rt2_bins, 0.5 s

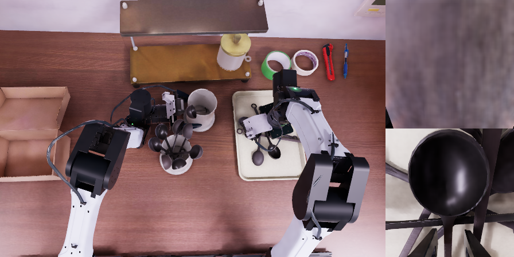R 408 -288 39, 3 -8 -100, 95 32 0, 25. L 451 -55 49, 9 -99 -6, -100 -9 0, 84. Camera 150 2 864, 29 -5 -96, -1 -100 5

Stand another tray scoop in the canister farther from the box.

0 129 128 128 128 128 128 190 128 128 128 128 128 128 65
